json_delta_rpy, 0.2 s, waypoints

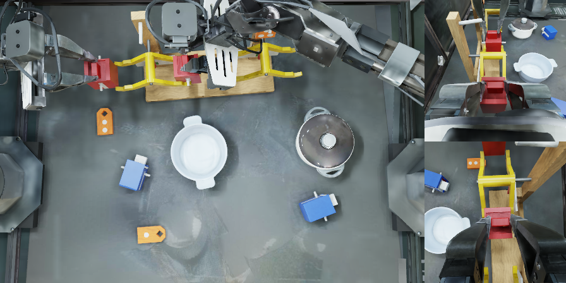R 219 48 199, -6 64 -77, 100 9 -1, 24. L 198 212 211, 7 -81 -58, -100 -8 0, 24. Camera -2 -9 857, 12 1 -99, 1 -100 -1

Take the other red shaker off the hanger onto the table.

{"right": {"position": {"x": 0.6, "y": -1.8, "z": 6.0}, "rotation": {"roll": 0.3, "pitch": -0.2, "yaw": 0.0}, "grip": 0.00}, "left": {"position": {"x": 2.0, "y": -1.0, "z": 2.8}, "rotation": {"roll": -0.1, "pitch": 0.2, "yaw": 0.2}, "grip": 0.00}}
